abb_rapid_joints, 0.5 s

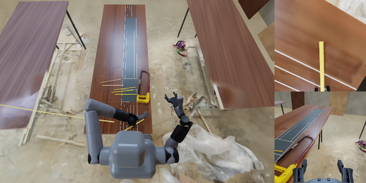R joints -3 9 35 -125 -1 45 51, 470 -321 218, 94 27 -23, 27 -96 -1, 70. L joints -103 10 123 -116 -146 38 44, 241 4 14, 0 0 -100, -87 -50 0, 19. Camera 44 -15 1226, 41 -1 -91, -1 -100 1
T_ROB_R: MoveAbsJ [-3.2,9.2,34.7,-124.8,-1.2,45.3,50.5], vmax, fine, tool0;
T_ROB_R: g_MoveTo 70.4;
T_ROB_L: MoveAbsJ [-103.4,10.5,123.3,-116.3,-146.3,38.2,44.1], vmax, fine, tool0;
T_ROB_L: g_MoveTo 19.0;

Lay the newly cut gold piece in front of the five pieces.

T_ROB_L: MoveAbsJ [-101.4,11.1,122.4,-116.1,-146.2,38.6,46.2], vmax, fine, tool0;
T_ROB_L: g_MoveTo 0.0;
